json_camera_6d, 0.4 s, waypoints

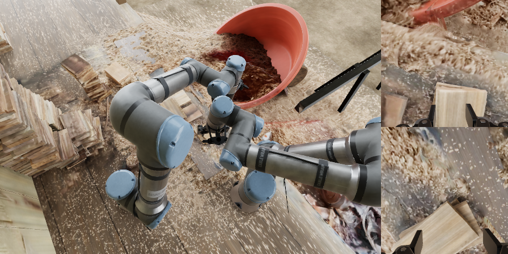R 99 34 987, -4 34 94, -100 7 -6, 78. L 156 -84 1055, -8 55 83, 77 56 -30, 42. Camera 984, 2 -48 -88
{"right": {"position": [0.099, 0.034, 0.987], "rotation": [0.088, 0.936, -0.341, -0.995, 0.070, -0.064], "gripper": 0.078}, "left": {"position": [0.156, -0.084, 1.055], "rotation": [0.632, -0.618, 0.468, 0.770, 0.565, -0.296], "gripper": 0.042}}

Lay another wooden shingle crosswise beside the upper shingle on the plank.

{"right": {"position": [0.103, 0.036, 0.986], "rotation": [0.058, 0.940, -0.337, -0.998, 0.042, -0.053], "gripper": 0.078}, "left": {"position": [0.164, -0.079, 1.053], "rotation": [0.659, -0.597, 0.457, 0.747, 0.588, -0.310], "gripper": 0.042}}
